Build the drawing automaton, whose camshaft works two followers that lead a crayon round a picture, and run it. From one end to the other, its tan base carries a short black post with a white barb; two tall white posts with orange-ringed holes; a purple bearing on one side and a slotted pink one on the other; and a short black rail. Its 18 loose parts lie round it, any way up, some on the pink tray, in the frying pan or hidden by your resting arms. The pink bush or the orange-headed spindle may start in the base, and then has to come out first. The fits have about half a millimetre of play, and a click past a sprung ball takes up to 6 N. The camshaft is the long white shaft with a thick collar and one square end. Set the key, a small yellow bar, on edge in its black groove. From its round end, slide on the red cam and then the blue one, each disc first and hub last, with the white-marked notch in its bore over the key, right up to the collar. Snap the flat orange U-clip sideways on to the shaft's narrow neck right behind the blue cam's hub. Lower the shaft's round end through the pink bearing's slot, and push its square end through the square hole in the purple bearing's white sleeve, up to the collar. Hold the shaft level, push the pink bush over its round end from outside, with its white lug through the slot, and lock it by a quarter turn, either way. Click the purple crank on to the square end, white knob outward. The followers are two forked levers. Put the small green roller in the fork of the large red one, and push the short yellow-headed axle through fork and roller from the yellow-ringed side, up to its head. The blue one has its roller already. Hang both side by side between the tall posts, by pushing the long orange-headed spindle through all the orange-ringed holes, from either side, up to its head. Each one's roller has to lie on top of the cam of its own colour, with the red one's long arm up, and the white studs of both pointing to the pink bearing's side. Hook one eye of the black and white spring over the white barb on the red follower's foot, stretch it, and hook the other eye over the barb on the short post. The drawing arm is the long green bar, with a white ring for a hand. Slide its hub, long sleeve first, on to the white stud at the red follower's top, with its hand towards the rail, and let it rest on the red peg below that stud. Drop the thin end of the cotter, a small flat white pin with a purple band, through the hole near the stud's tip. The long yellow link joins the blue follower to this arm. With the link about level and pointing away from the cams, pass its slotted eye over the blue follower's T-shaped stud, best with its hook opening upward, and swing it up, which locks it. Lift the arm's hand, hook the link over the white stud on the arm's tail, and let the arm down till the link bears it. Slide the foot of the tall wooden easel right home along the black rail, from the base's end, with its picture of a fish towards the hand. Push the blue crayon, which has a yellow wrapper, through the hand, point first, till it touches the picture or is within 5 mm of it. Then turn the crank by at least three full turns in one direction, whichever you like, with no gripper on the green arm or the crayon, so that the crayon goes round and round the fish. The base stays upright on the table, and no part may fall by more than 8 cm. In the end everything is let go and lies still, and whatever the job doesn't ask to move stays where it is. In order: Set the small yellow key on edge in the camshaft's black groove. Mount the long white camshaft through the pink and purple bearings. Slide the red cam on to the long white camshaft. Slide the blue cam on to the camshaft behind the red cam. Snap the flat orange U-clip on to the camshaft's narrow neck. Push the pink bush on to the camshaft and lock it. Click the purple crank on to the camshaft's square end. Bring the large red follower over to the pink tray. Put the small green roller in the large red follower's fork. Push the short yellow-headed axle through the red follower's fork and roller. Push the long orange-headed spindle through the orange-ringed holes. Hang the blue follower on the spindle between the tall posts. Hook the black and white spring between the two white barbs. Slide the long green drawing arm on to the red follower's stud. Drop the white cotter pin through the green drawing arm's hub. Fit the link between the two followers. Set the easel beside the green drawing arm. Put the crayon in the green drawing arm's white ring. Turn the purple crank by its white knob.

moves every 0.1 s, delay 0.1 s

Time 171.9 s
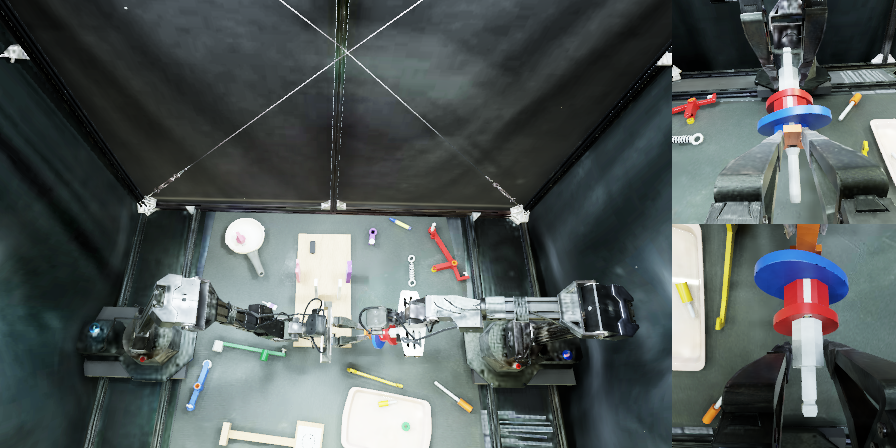C564 R545779305481598499502502600022 L527782306600504496496502400013

R533503506500500501490 L531488507500500510490
R537509511 L534490512500500508490
R538512514500500500490 L535492514500500506490
R535519516 L532500517500500503490
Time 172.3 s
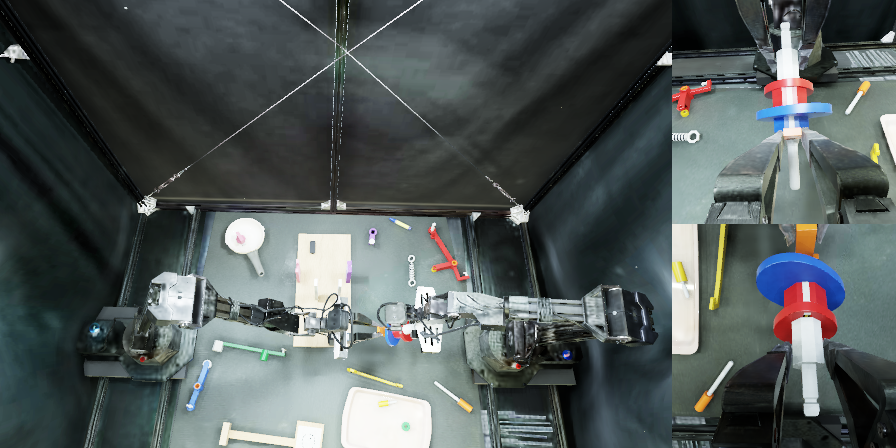C564 R554777307477597499501501600022 L536782308598519496495502400013

R532524516 L529506517
R523530515499501497490 L521511516
R517534514498501497490 L515514516
R511536511498501497490 L509516513
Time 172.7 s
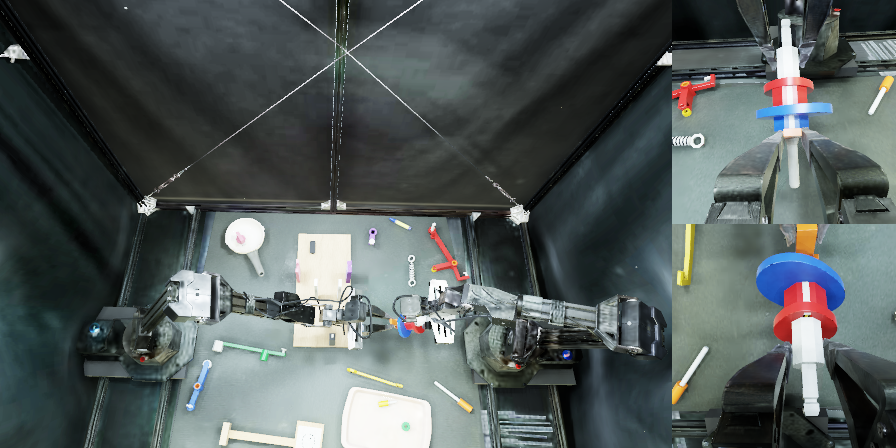C564 R562783313475597500501500600022 L544788314597522496496502400013

R508537509498501497490 L506517511
R506534504498501497490 L504516506
R507533500498501496490 L504513502
R507526498498501497490 L504507500
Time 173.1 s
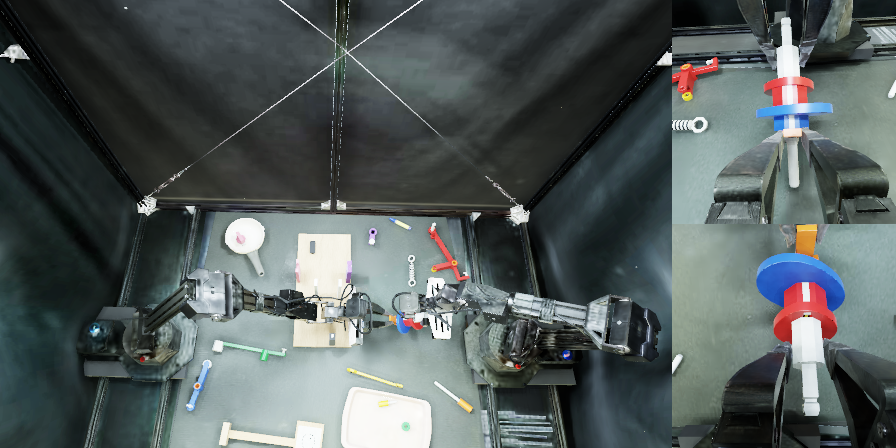C564 R562792317475597500501500600022 L545797318597523496496502400013

R509523497498500496490 L504501499
R510519496497501495490 L505496499
R509514496497501496490 L504494498
R507511495498501497490 L504494497
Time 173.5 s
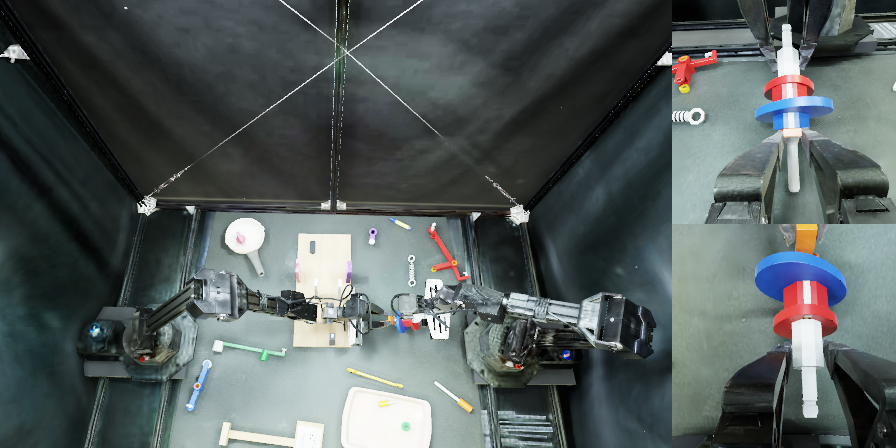C564 R563796318475597500501500600022 L545800319598522496496501400013

R507510495498500497490 L504493498
R507510495498500497490 L504492497
R507510495498500497490 L504492497
R507510495498501497490 L504493497
R507510495497501497490 L504492497
R507510495498500497490 L504493497
R507509495498500497490 L504493497
R507509495498501497490 L504493497
R507510495498500497490 L504493497
R507510495498500497490 L504493498
R506509495498500497490 L504493497
R507509495498500497490 L503493497
R507509495498500497490 L504492498
R507509495498500497490 L504493497
R507509495498500497490 L504492497
R503504498499500499490 L501495499500500499514
R499500500500500501490 L498499503500499500512
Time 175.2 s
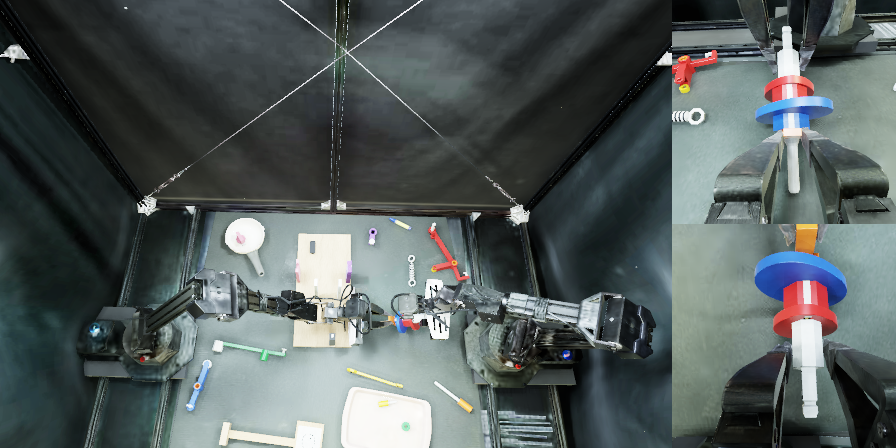C564 R563796318475597500501500600022 L545800319598522496496501400014

L499490502500500500509
R503503499 L499479502
R505505498499500497490 L500457499
R506506497498500496490 L501436497499500497500
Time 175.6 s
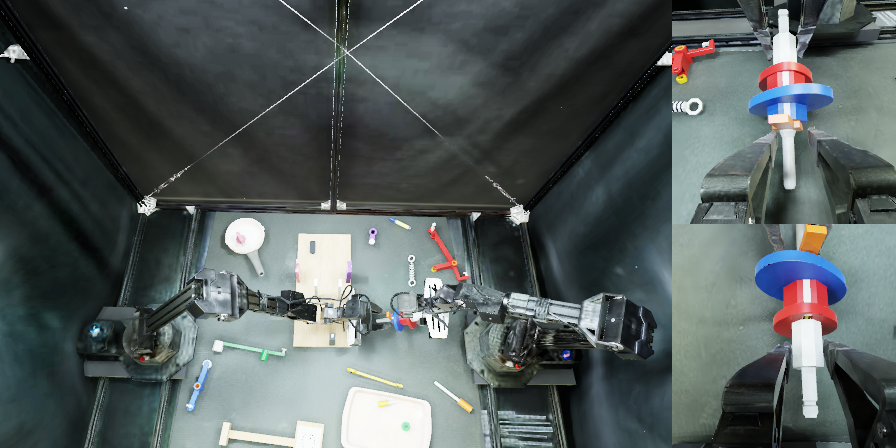C564 R561795319472596502501498600022 L544802319597526496496501400024

R507506497498500496490 L499423502503499497500
R508508496498500496490 L499413506506499496500
R506507496498500497490 L490418520514498501500
R505506496 L479436532520496509500
